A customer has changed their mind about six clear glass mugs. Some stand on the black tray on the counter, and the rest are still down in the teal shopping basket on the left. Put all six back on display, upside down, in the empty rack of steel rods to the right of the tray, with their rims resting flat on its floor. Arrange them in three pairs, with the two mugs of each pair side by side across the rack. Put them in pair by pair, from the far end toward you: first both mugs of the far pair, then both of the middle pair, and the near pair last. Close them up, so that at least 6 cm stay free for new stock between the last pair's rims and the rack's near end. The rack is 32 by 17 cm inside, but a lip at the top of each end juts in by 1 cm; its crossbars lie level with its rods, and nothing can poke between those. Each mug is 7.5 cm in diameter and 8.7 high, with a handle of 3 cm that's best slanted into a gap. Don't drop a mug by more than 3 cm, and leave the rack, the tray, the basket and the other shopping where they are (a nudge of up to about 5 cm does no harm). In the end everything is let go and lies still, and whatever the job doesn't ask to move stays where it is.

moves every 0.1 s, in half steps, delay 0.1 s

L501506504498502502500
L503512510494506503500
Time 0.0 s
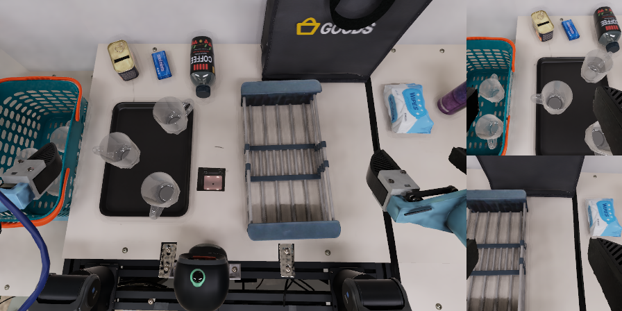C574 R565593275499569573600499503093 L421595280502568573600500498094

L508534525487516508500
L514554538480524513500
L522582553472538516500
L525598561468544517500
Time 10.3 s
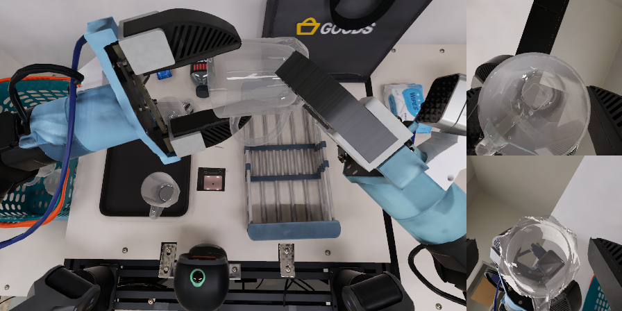C574 R514558285426485566520588542087 L505562286596495527485407534074

R499496506500502500460
R499496504500500500460
R499498506500500500460
R499498506500500500460
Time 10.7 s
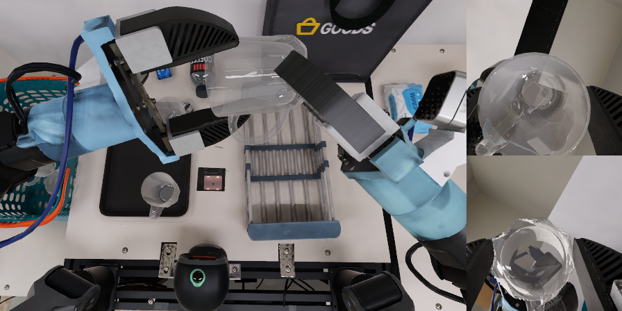C574 R513558286427486567521588542067 L505562287596494527485407535074

R498496502 L502502502500500500520
R498494500 L502502502500500500520
R500494500 L502502500500500500517
R500494498
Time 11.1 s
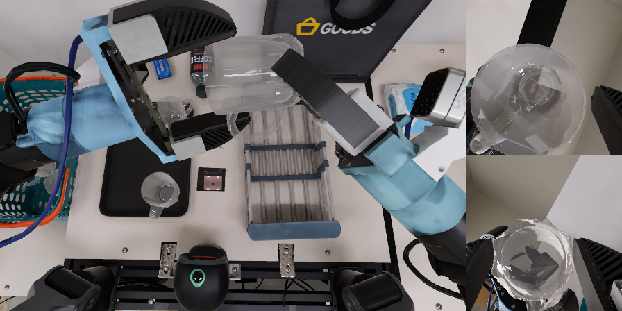C574 R513560288427487567522589540067 L505561287596494527484407534093

R501488494 L502504502
R501490494 L500504502
R501492494
R503494493 L494504503
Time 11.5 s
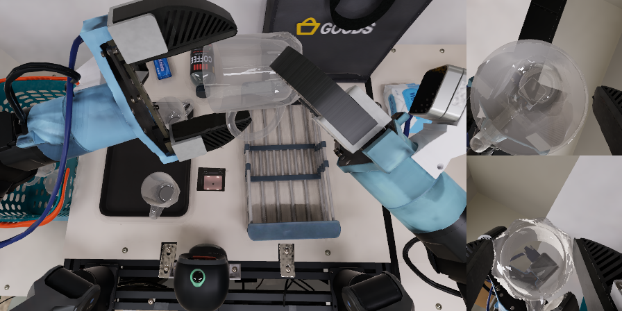C574 R513559287427487567521589541067 L505561287596494527484407534093

R505494495 L486506504
R512494496 L468514505498500502500
R516496500500502498490 L452520503499500504500
R522508509501502492490 L444540492500504512500
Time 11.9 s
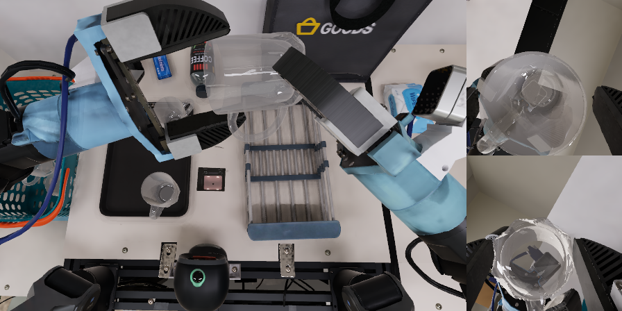C574 R514558287426486566521589541067 L501563288596494528484408535093

R522520515502504484490 L444558480501508518500
R516542528502504471490 L468596462501512534500
R510562541500504462490 L489626451499516549500
R510584555501504451490 L500646443503520558500
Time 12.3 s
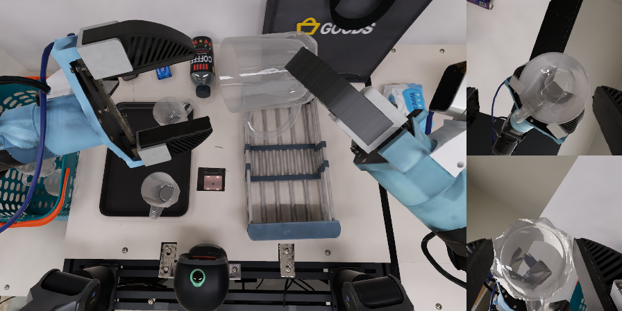C574 R517560289426492567530585543067 L494572286597505525496406535093

R511600563500504443490 L501652439503522564500
R518614564501502437490 L491658437506522568500
R522622566500500433490 L480660436508522570500
R527628563500498431490 L464656445512522571500
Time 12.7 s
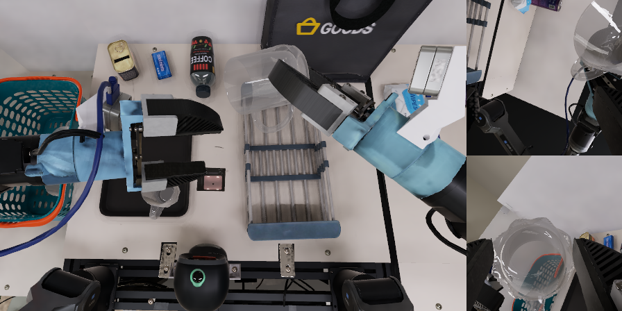C574 R518576297426514566554572545067 L494596276592538514532410529093

R531632560498496432490 L450650451515522573500
R528630552496494434490 L436636465521522572500
R525626547497492438490 L427626474524522569500
R516620542499488439490 L421608487528520565500
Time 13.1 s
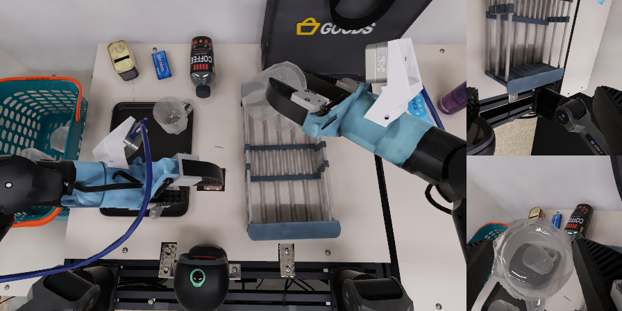C574 R522596305434542562574548547067 L486619267572569506568428514093

R510614541501486441490 L419596496529520560500
R506606542505484441490 L414580509533522560500
R506602542509482440490 L412570517537522559500
R506586538512482446490 L413556527541524559500
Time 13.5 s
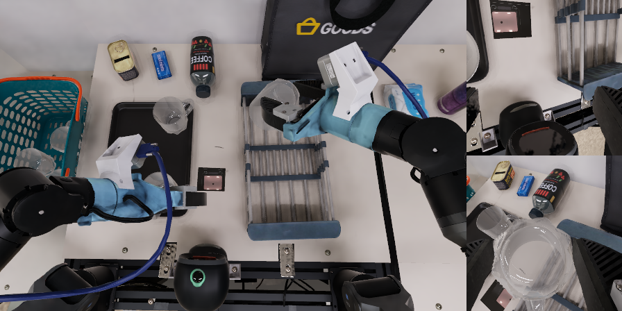C574 R522617310446564554580520557067 L471635265542590511591459488093

R505570534511484454490 L416544537543524556500
R506544527512490470490 L429528539539522547500
R505524523509496480490 L441516539536518539500
R505508519509500491490 L458506532526512526500
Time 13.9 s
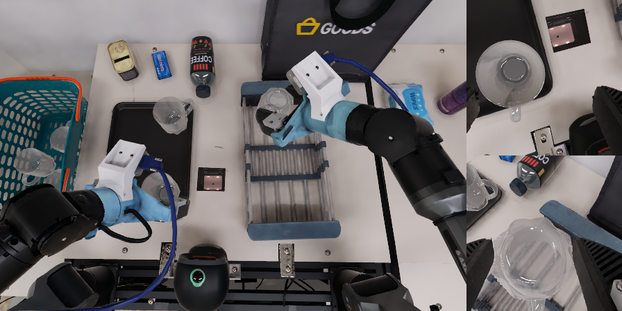C574 R522626312453573551576504564067 L461641269521595524595487470093

R504504516507502495490 L472502526521508517500
R506500515506502497490 L484500516511502508500
R506500513506504497490 L491500509507500503500
R506500513506504497490 L495500507
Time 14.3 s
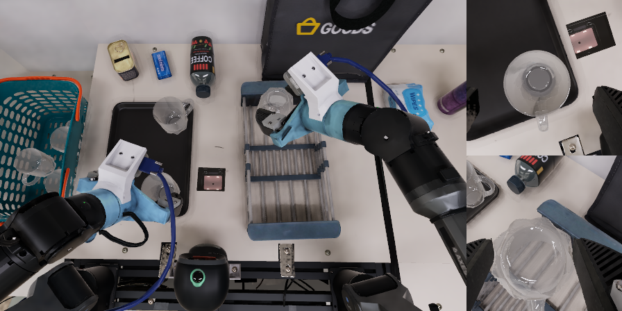C574 R522626313454573551575501566067 L457641273513594531593499464093

R504500514506504497490 L495500507
R504502512 L495500507
R503502506 L495500507
R502504502 L495500505
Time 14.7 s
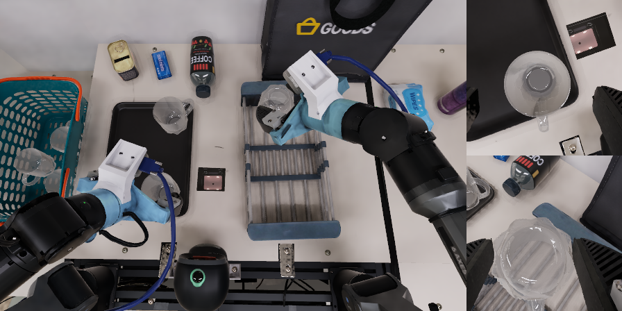C574 R523626314456572553576499565067 L457641273514594532593499464093

R502504500 L494500503
R500504498 L496500503
R500504498
R500504498
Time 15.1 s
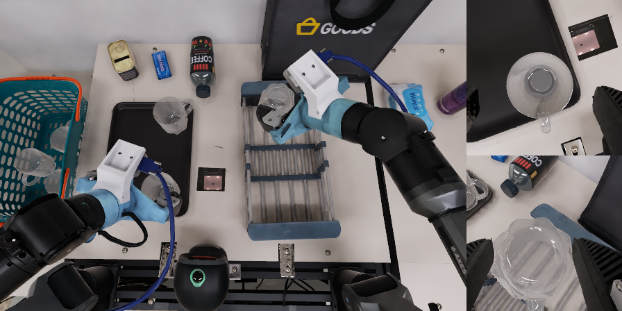C574 R523626314456572554576498565067 L456641273513594533593499464093

hold
hold
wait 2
R500506502 L502508502500502500500
R500514502 L503516504500506500500
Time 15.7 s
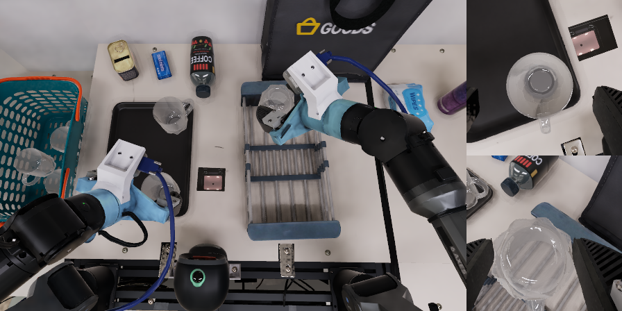C574 R523626314456572554576498564067 L456641273513594533593499464093

R499538504 L505534509500512502500
R499556504500498502490 L510548513500518502500
R497572505 L514560510498518500500
R499580504 L513568506498514500500
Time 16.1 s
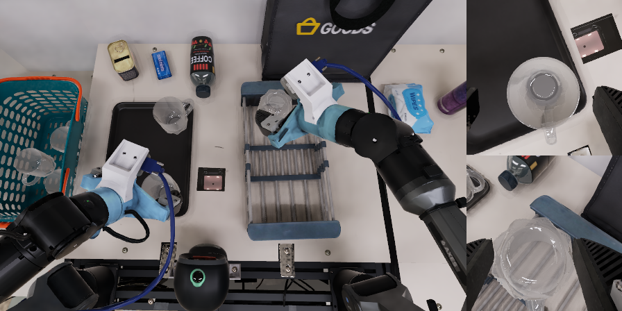C574 R523633314456573553576499565067 L456646275514593534592500460093

R499578506 L510562502498510500500
R501574506 L508556501
R499560510 L506540499
R496546513 L506528499
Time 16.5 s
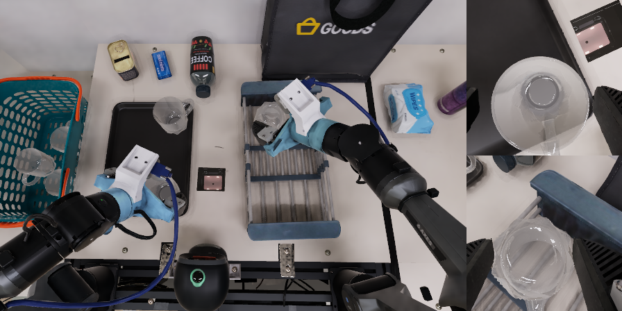C574 R522647315456572553576499565067 L457655276516593533590500456093

R490528516 L504516499498502500460
R487516518 L502510500498502500460
R486512514 L502508500498500500460
R483508511 L502508498498500500460
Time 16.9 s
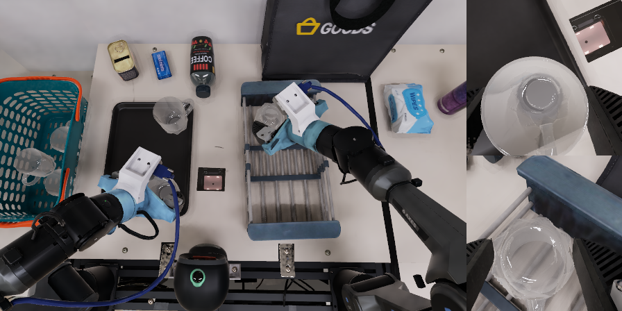C574 R522653318457572554577498563067 L458657276517593533589500455074

R486508504 L502506498498500500460
R490510499 L502502498498502502460
R492510497498494500490 L502488500
R491510495498494498490 L502474502
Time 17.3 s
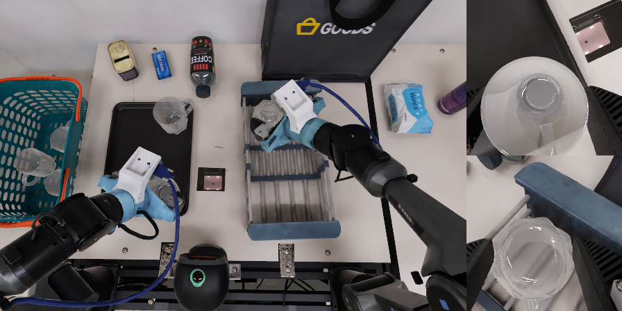C574 R521653319457571555578498563067 L458657276517593533589500455074

R491508495498494498514 L500450502500500500490
R493508493498494500509 L505426507503500495490
R493506493496494501507 L509402509507500491490
R493502493 L513390506508500487490
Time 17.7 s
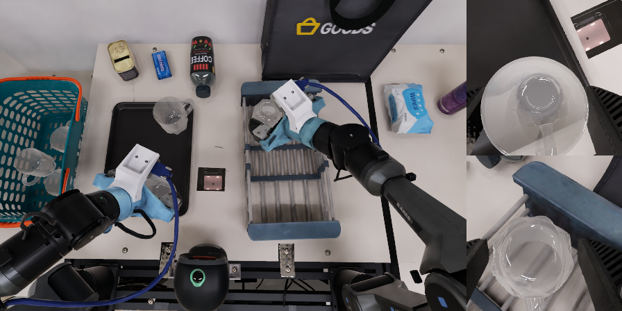C574 R522653320457572555577497564075 L457650276515594532589501455074

R493492493498498502500 L512392498506498483490
R495486493501498504500 L511398490501496480490
R499464492507500505500 L518414483494492471490
R501444490513500506500 L527424478489490463490
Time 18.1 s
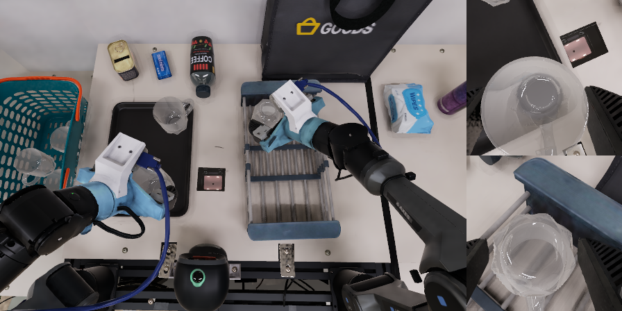C574 R522653319457572555577497564075 L458638276521592532590494458074

R504420483518500510500 L537434478485488456490
R507410481520502511500 L546436481485488452490
R503396481519504519500 L549432491486488449490
R499388482514508528500 L552426498490488447490
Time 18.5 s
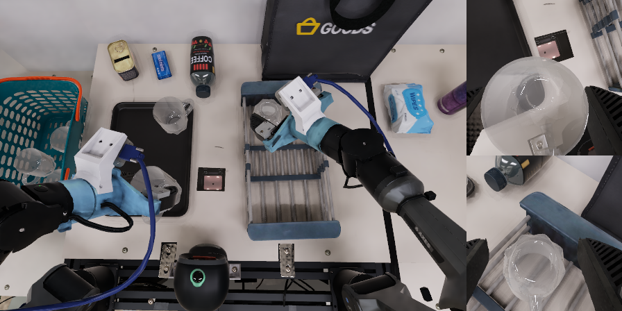C574 R522640318455564563577492563075 L463631272537589525590471468074

R490392485502512544500 L552412507495486442490
R482396488490514558500 L552400512499486437490
R475396494482512567500 L547388519503486439490
R473394494476510572500 L544382524507486440490
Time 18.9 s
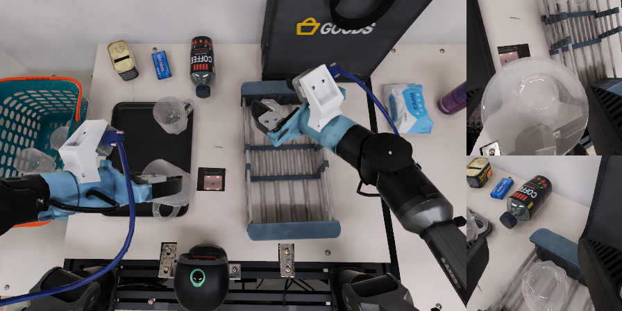C574 R521624317447552567582508557075 L469623274558577525581445480074

R475394492474508573506 L534376527512486442490
R476394487474506571506 L529372530514486443490
R475388481472502571508 L519358536520486442490
R476382477470500571505 L514348540523486440490
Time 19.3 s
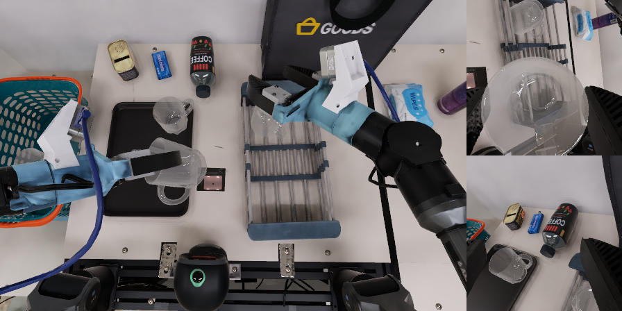C574 R517609317435539565575546548081 L473609280574557534564424488074

R477378469466494574506 L510344541528486441490
R479374465464492572500 L510344541528486445490
R470372458464488570506 L509348545527484448490
R460372451464484568505 L508350551525482448490
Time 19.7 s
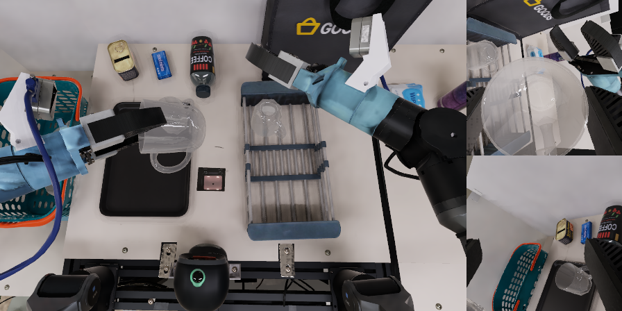C574 R513589314422520559546582533089 L475588290583528549540409484074

R446378447463480564500 L506360556519482449490
R433382443464478560500 L506370556515484451490
R427394442465478552500 L504388544512488458490
R429404442469478547500 L503402534509490462490
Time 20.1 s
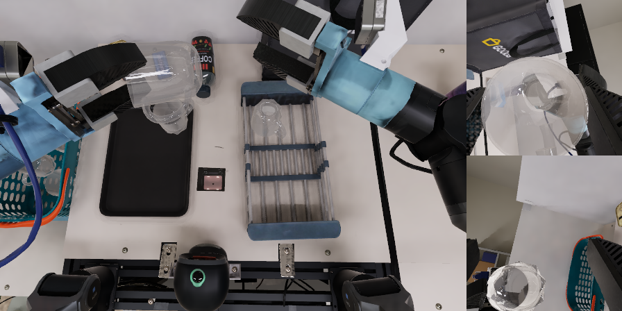C574 R505573309414506551518596520091 L475574300580508559522404483074

R451430457477484534500 L504424516508494473490
R471452470483490523500 L507438503507498481490
R487472484492494513500 L507450493508502487490
R495484491497498507500 L508456489509504491490
